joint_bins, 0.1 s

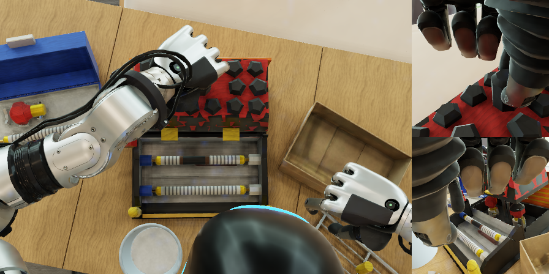R joints -9 -87 -27 -3 13 -60 51, 178 -151 202, -29 30 -91, -53 -84 -11, 24, tips -11 -87 136, -12 -123 137, 0 -89 87, 13 -92 84, 29 -94 79. L joints -66 43 -28 -21 39 22 -43, 325 42 225, 2 -11 -99, 83 -55 8, 23, tips -7 86 142, -9 121 144, 3 86 87, 16 91 87, 32 92 84. Camera 149 27 879, 16 0 -99, 18 -98 3

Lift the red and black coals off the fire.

128 128 128 128 128 128 128 64 128 128 128 128 128 128 128 128 128 128 128 128 128 128 128 128 128 128 129 128 128 128 0 128 128 128 128 128 128 128 128 128 128 128 128 128 128 128
